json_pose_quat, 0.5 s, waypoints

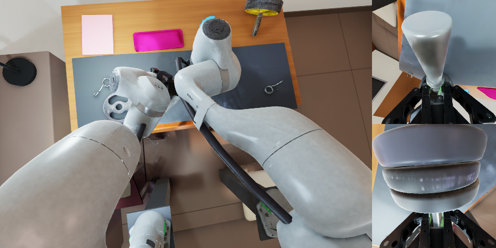R 630 15 72, -1 3 -100, -84 -55 0, 28. L 599 57 73, 8 -65 -75, 77 52 -37, 28. Camera 396 136 737, 7 -8 -99, -14 -99 7
{"right": {"position": [0.630, 0.015, 0.072], "rotation": [0.008, -0.879, 0.476, 0.012], "gripper": 0.028}, "left": {"position": [0.599, 0.057, 0.073], "rotation": [0.182, 0.386, 0.853, -0.301], "gripper": 0.028}}

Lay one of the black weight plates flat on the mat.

{"right": {"position": [0.631, 0.014, 0.114], "rotation": [0.002, -0.880, 0.474, 0.014], "gripper": 0.083}, "left": {"position": [0.601, 0.056, 0.074], "rotation": [0.180, 0.395, 0.851, -0.296], "gripper": 0.000}}
